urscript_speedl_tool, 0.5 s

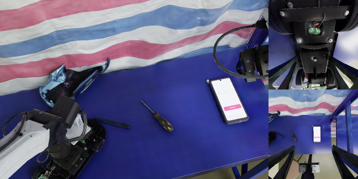R 289 525 372, -11 88 47, 98 0 22, 98. L -200 803 234, -1 100 0, 84 1 -54, 82. Camera 833, 0 86 50, 100 0 0

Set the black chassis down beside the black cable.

speedl(in_tool([0.000, 0.000, 0.000, 0.00, 0.00, 0.00]), a=5) # right
rq_move(0) # right
speedl(in_tool([0.001, -0.002, 0.010, 0.00, 0.00, 0.00]), a=5) # left
rq_move(54) # left
